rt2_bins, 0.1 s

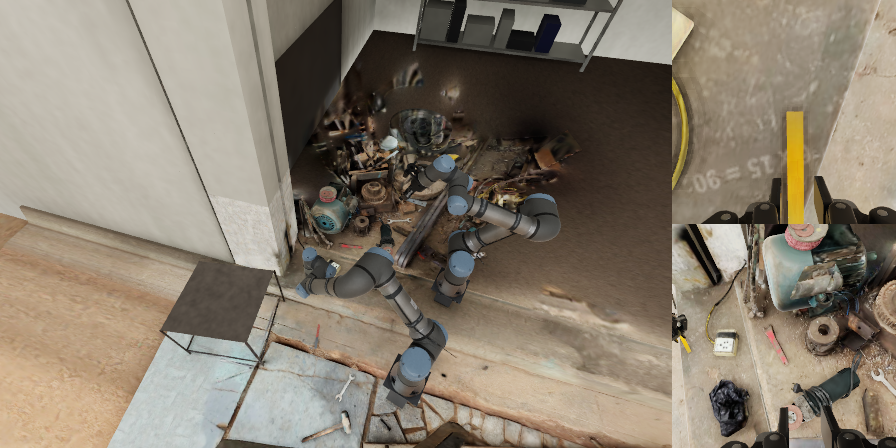R 377 -337 723, 48 1 -88, -2 -100 -2, 26. L 667 61 184, -1 0 -100, -53 85 0, 26. Camera 35 817 1882, 34 -55 -76, -85 -53 0

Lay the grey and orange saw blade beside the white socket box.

0 128 128 128 128 128 128 179 127 130 128 128 128 131 177
